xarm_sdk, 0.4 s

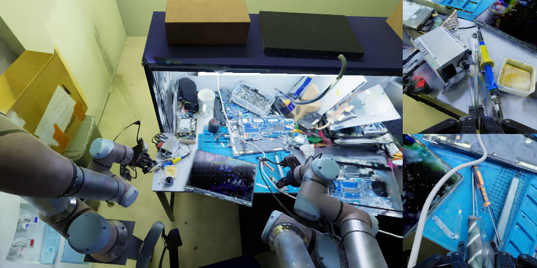R 285 -314 65, 21 12 -97, 51 -86 0, 35. L 343 276 27, 24 -45 -86, -89 -45 -1, 6. Camera -85 32 992, 54 3 -84, 8 -100 2
right.set_servo_cartesian([285.2, -313.9, 65.1, 179.7, -13.8, 30.4])
right.set_gripper_position(338)
left.set_servo_cartesian([342.6, 276.1, 26.6, -179.5, -30.5, -63.3])
left.set_gripper_position(56)

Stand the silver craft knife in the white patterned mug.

right.set_servo_cartesian([285.0, -314.1, 65.0, 179.8, -13.8, 30.4])
right.set_gripper_position(336)
left.set_servo_cartesian([335.1, 247.8, 123.2, -169.2, -29.8, -75.6])
left.set_gripper_position(0)
